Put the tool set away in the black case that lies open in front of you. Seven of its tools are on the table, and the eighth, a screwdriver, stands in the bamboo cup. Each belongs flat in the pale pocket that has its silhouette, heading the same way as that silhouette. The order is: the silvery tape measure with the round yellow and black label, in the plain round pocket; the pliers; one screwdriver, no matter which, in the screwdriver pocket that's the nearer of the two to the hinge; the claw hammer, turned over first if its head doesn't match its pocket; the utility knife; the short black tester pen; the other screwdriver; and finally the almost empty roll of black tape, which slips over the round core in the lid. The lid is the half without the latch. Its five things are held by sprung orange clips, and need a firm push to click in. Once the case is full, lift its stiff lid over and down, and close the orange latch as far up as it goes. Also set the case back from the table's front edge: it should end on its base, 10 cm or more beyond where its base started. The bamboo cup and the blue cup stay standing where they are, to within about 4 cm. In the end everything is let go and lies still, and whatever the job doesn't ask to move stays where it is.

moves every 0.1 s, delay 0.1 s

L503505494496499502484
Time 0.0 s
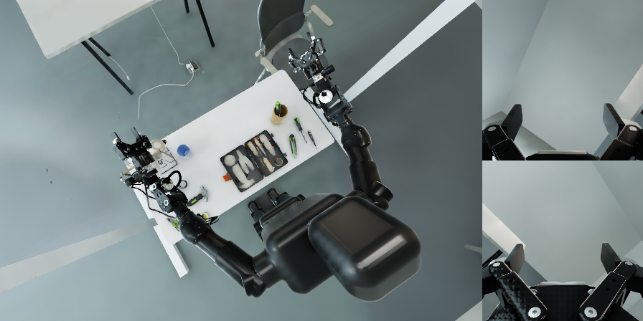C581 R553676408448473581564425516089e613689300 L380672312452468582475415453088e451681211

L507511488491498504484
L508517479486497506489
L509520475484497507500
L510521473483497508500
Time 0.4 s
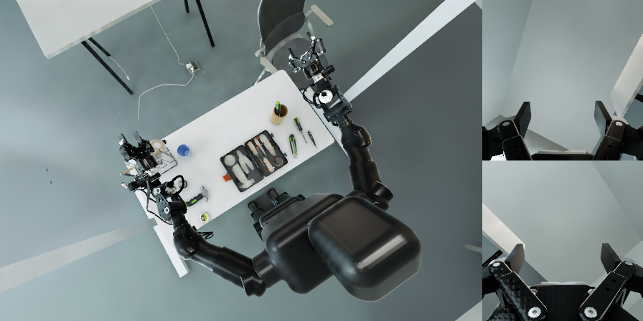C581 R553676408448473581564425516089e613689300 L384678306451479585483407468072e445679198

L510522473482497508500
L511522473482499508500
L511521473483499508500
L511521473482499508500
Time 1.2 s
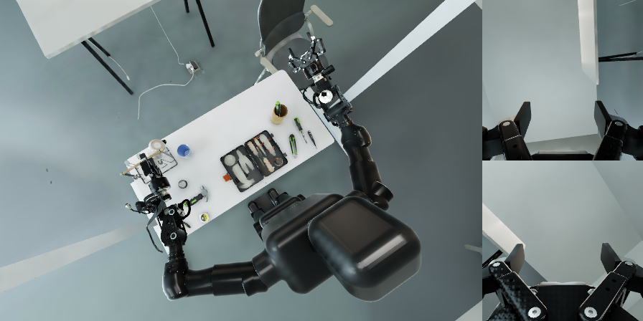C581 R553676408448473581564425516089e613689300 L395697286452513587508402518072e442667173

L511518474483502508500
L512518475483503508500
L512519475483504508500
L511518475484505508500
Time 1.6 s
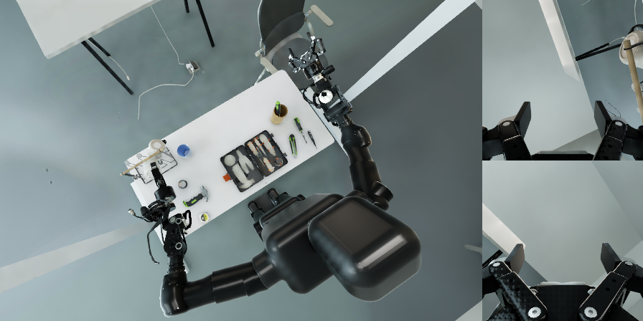C581 R553676408448473581564425516089e613689300 L400706276454529584521411542072e443660166

L511519475484505508500
L512519475484506507500
L512519476484507507500
L511519475484507507500
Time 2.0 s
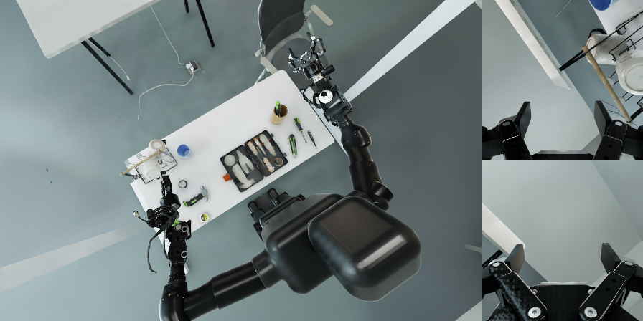C581 R553676408448473581564425516089e613689300 L405715266458543580535427558072e445655161

L512519475484507506500
L511521477484508506500
L510522479484509506500
L510525481485510506500
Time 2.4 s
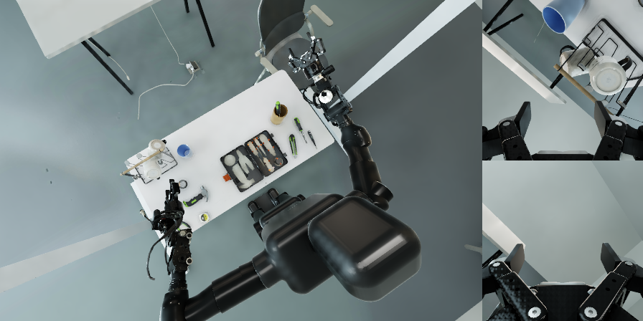C581 R553676408448473581564425516089e613689300 L411724256463558572549446568072e447652158

L509527483485510506500
L508530483485510505500
L508530485485511504500
L508531484485511503500
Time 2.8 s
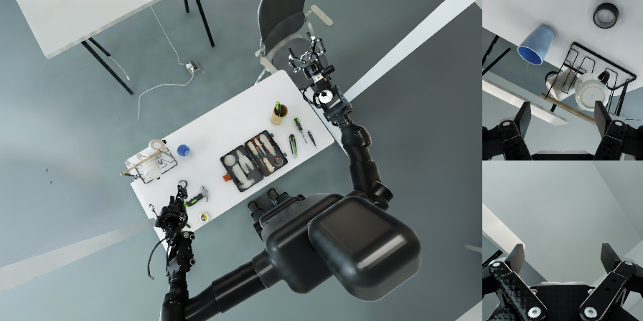C581 R553676408448473581564425516089e613689300 L414736249469570564564466569072e446653158

L509531485486512503500
L509531485486513503500
L509531485487513503500
L509531486487513502500
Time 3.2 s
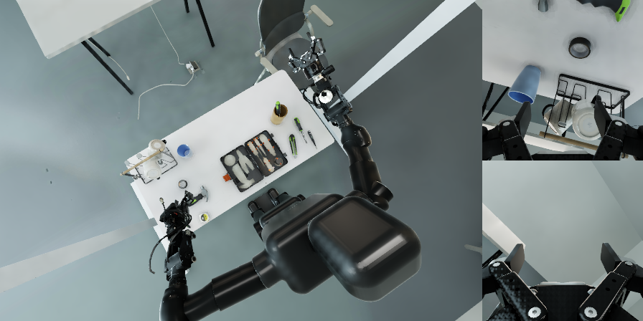C581 R553676408448473581564425516089e613689300 L417748243475581554578483560072e445655161

L510532486487514501500
L510530487488514501500
L509528487489513501500
L506519492493508500500
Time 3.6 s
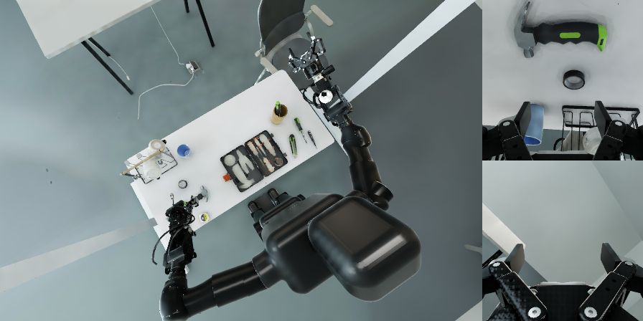C581 R553676408448473581564425516089e613689300 L421760237483589543589495545072e443658165

L505515493494507500500
L505516492494508500500
L505515493494507500500
L504512495495506500500
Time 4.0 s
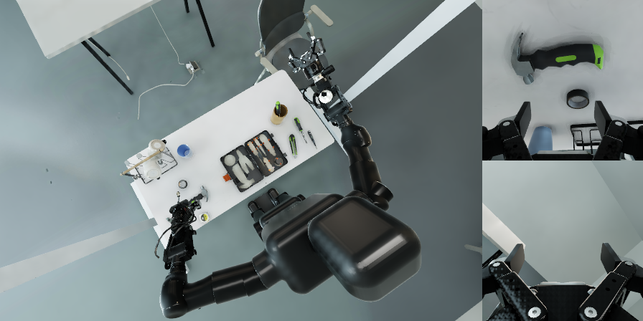C581 R553676408448473581564425516089e613689300 L422766234487592537593499537072e442661168

L503507498498504499500
L502506498498503499500
L501507496497503500500
L502507497498503500500
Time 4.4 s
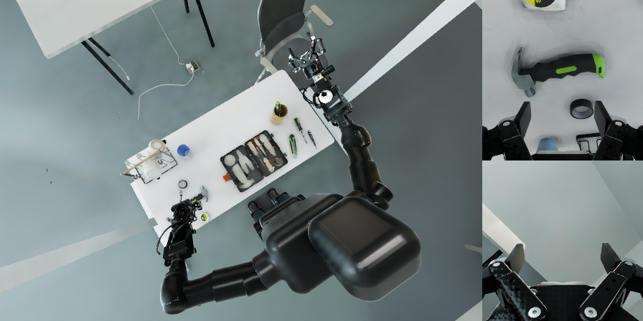C581 R553676408448473581564425516089e613689300 L423769232489594533595500532072e442662170

L502506498498503500500
L502507496497504500500
L503506497498503500500
L501503499
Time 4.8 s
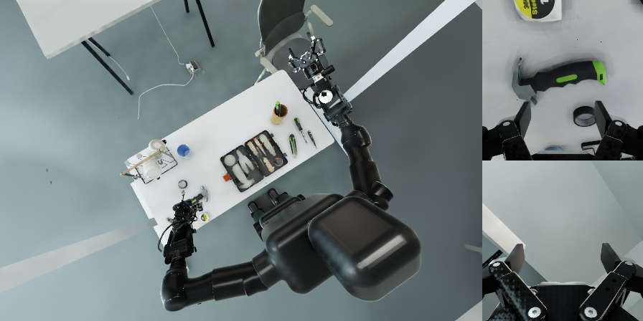C581 R553676408448473581564425516089e613689300 L424772231491594531596500527072e442663171

hold
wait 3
L506503490
L512505481
L516508471
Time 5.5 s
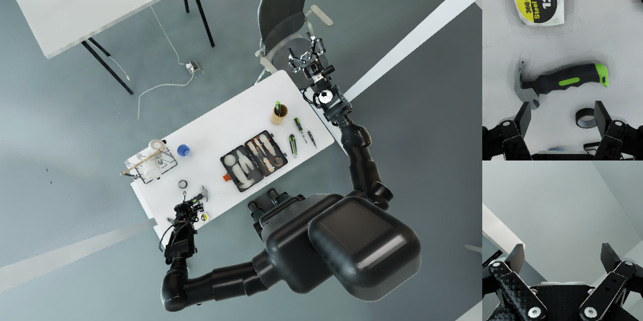C581 R553676408448473581564425516089e613689300 L427773228491594532596500527072e442663169

L517508468
L512506475
L512507476499498499500
L515508473
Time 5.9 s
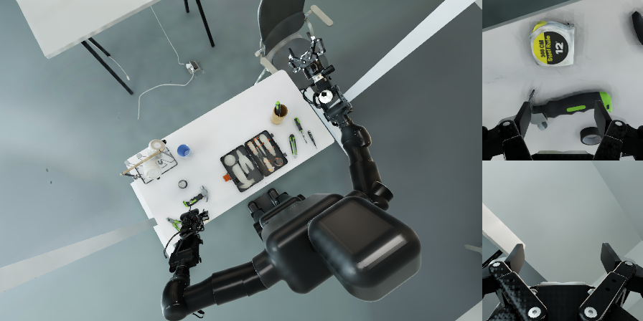C581 R553676408448473581564425516089e613689300 L432776219491594532596500528072e443661164

L513507476
L508511483
L506515488
L506513489
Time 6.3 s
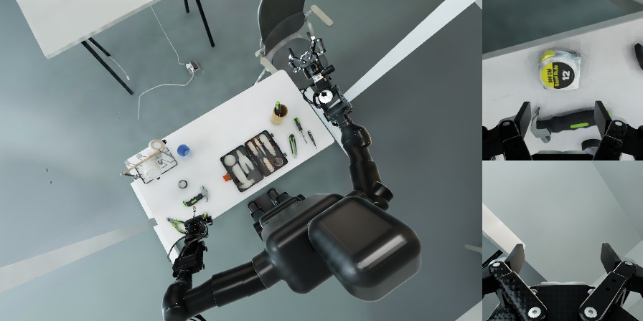C581 R553676408448473581564425516089e613689300 L436780211491594532596500528072e444662163

L503513495
L500514499
L502514499
L502512500
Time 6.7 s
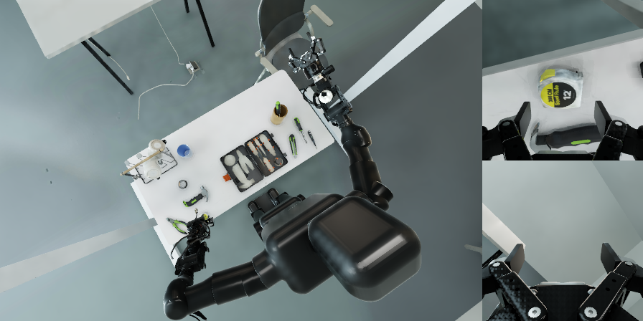C581 R553676408448473581564425516089e613689300 L437785210491595531596500528072e443665164

L501507500
L501505500
L500506500
L501508499
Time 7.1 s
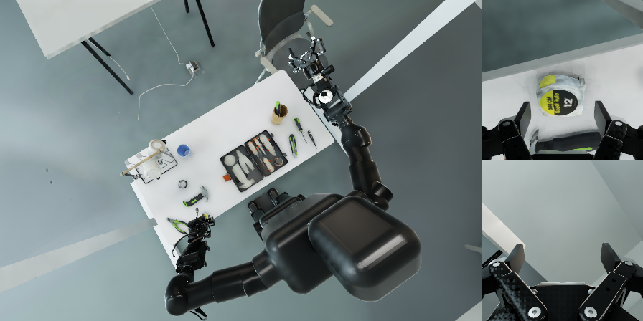C581 R553676408448473581564425516089e613689300 L437788210491595531596500528072e443668165

L501508499
L501508500
L501504500500500500464
L501501500500500500464
